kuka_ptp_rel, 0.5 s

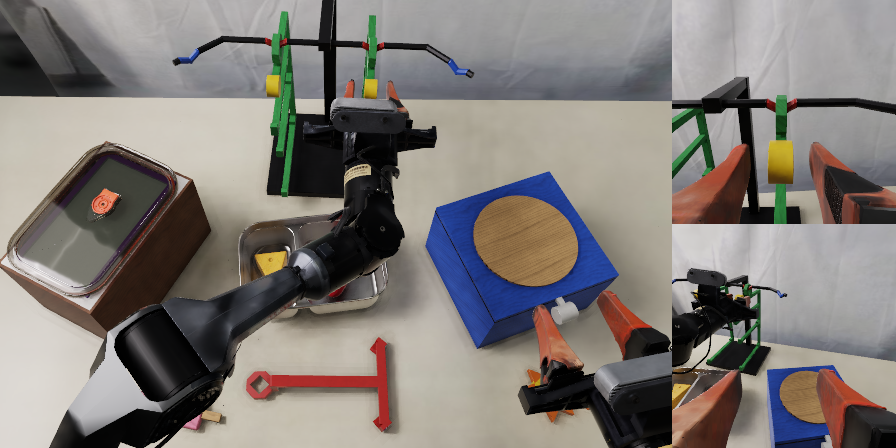R joints 11 18 -28 2 25 -1, 188 -249 328, 97 20 -16, 21 -98 3, 59. L joints -46 130 -107 -74 -51 65, 513 -64 277, 100 -3 1, -3 -100 -1, 43. Camera -20 -20 849, 50 0 -86, 1 -100 0

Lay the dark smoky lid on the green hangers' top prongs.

R: PTP_REL {A1 1.65, A2 5.68, A3 0.48, A4 3.73, A5 -3.73, A6 1.78}
R: GRIP(45.2)
L: PTP_REL {A1 -1.85, A2 -3.48, A3 5.93, A4 1.09, A5 -2.43, A6 -2.82}
L: GRIP(44.6)
